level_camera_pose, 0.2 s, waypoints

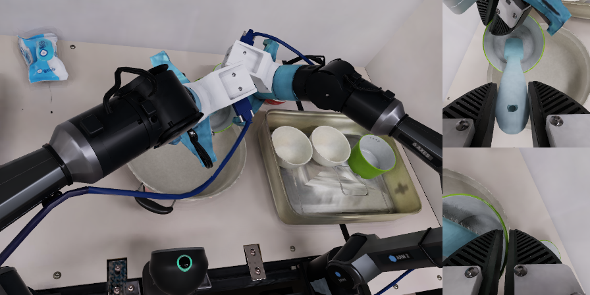R 162 518 501, -50 70 51, 24 -45 86, 6. L 96 468 374, 28 74 61, 57 38 -73, 30. Camera 734, 25 80 54, 95 -30 0
R540630375450570551524455586006 L524617343528574561557538427030

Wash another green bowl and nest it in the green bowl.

R540629375449570551524455586000 L524617343528575559558536427000
